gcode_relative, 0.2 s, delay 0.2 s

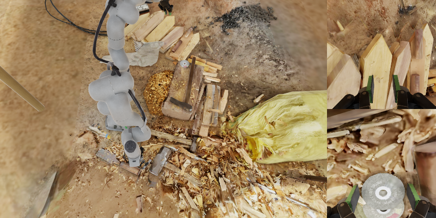R 97 -499 7, 2 3 -100, -67 -74 -3, 88. L 405 674 282, 29 7 -95, 81 -56 21, 37. Camera 260 -875 1524, 3 45 -89, 100 -7 0

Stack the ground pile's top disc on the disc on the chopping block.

T2 G91 G1 X0.0 Y0.0 Z0.0 A0.0 B0.0 C0.0 S36.5
